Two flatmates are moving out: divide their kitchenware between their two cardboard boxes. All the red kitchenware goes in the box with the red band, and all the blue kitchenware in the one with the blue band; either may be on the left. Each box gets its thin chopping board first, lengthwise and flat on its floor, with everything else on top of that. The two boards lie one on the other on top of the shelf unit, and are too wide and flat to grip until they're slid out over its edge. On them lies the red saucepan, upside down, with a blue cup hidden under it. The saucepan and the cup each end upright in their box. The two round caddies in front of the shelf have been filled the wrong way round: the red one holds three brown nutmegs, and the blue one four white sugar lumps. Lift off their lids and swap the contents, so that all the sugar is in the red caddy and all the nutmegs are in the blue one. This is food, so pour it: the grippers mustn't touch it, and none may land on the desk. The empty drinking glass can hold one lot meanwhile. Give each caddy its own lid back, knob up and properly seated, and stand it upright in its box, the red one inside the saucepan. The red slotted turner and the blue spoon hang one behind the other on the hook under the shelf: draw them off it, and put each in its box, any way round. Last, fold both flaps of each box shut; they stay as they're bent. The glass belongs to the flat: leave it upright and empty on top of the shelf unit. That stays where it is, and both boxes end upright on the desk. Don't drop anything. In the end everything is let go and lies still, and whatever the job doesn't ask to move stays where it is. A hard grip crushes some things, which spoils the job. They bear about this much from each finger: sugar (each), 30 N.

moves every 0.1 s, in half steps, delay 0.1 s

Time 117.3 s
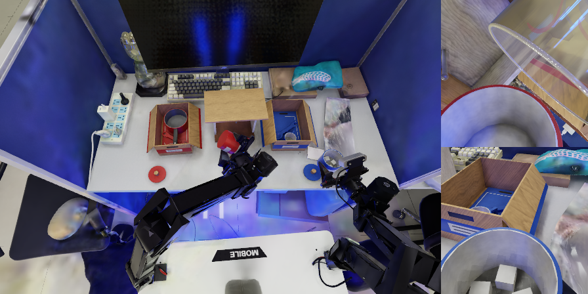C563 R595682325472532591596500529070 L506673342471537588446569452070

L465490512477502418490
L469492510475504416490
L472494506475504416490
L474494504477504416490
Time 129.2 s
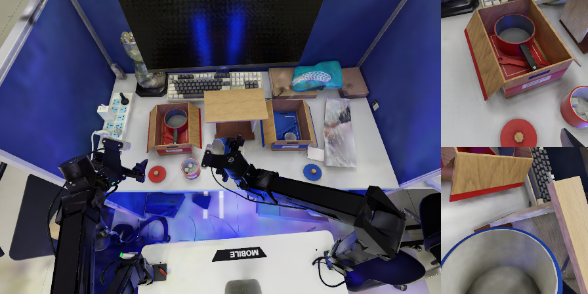C563 R508670335468545583541428555070 L436661322524558578595501470088

R591480483492536568490 L614534505502492498500
R591498485492536568490 L612532509504490498500
R591526485494536568490 L612532509504488498500
R593544486494536568490 L612532511504488498500
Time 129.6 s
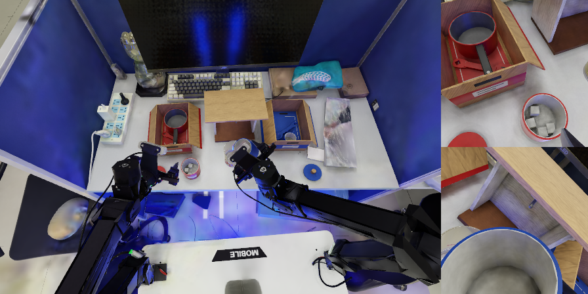C563 R527672331473538589577453544070 L460668322524557578595502469088

R593560486496536568490 L610532511504488498500
R591564487498536570490 L610532509504488498500
R573578492498530562490 L612530509506488496500
R556588495499524552490 L614524511506488496500
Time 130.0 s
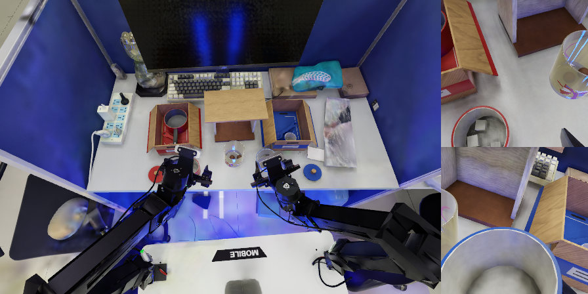C563 R544688327482534592596485524070 L484676322523558578596502471088

R526572500504512534490 L615522513506488496500
R502550502507504522490 L614524511506490496500
R488520505507498514490 L586520509506490496500
R490510503506498508490 L560512508506492496500
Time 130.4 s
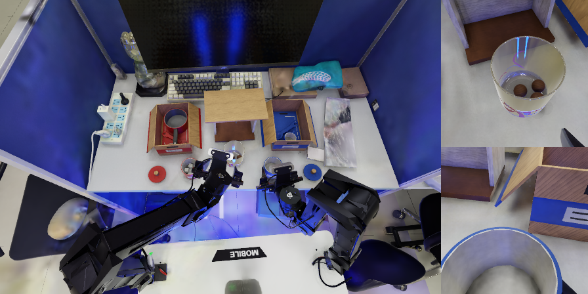C563 R549701327485532594598497517070 L504681323522556580596502472088

R492504502504496506490 L526502508504492498500
R494506498 L504498506504492500500
R496502498 L494496506502494500500
R496502498 L492498504
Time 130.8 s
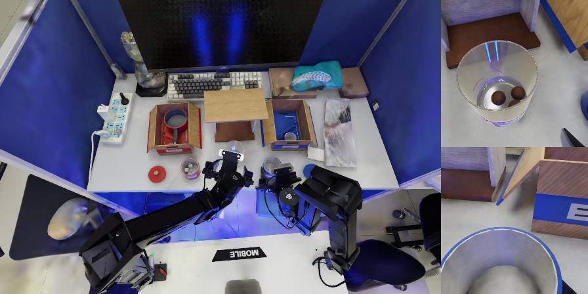C563 R548702328484529594599499517070 L510683324521555581597501474088

R494502498 L494498502
R494502498 L494500502
R494504498 L494498502
R496502498 L494500502
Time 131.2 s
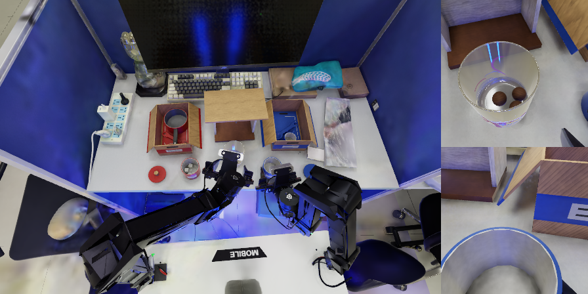C563 R548702328483529594598499518070 L510682324520555581597501475088

R496502498 L496500500
hold
hold
R500502500498500500520
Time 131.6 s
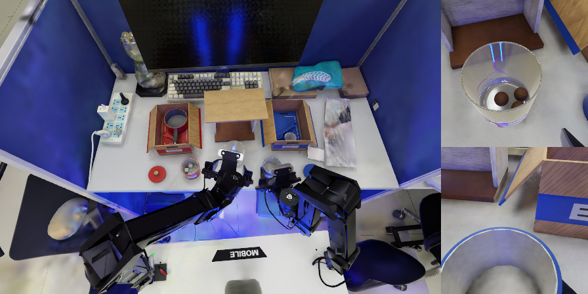C563 R547702328483529594598500518070 L510682324520555581597501476088

R500502500498500500520
R502488492500500498515
R505470486
R508440474
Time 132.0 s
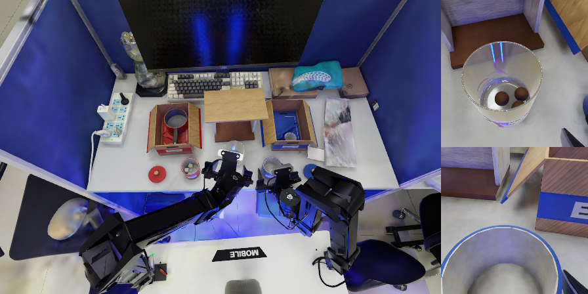C563 R547701326481530594598500519088 L509682324520555581597501476088

R512422465
R540432468478506493460
R570458476457506487460
R596504478437504480461
